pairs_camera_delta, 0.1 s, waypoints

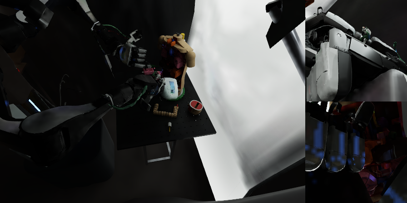R 25 -72 743, -19 -62 77, -96 -5 -28, 51, tips 50 118 76, 54 43 81, 28 80 14, 41 79 -2, 54 79 -14. L -21 -171 751, 58 72 39, 24 30 -92, 13, tips 39 -93 72, 38 -53 73, 23 -73 15, 37 -72 0, 52 -72 -12. Camera 630, -2 -65 -76

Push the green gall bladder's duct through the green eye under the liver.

R: position x=+0 y=+0 z=+0 rotation rx=-0.1 ry=+0.6 rz=+0.7 grip=+6 thumb thumb_x=+0 thumb_y=-1 thumb_z=+0 index index_x=+0 index_y=+1 index_z=+0 | L: position x=+5 y=+2 z=+2 rotation rx=+3.4 ry=+0.3 rz=+0.4 grip=-13 index index_x=+0 index_y=+0 index_z=+0 little little_x=+0 little_y=+0 little_z=+0
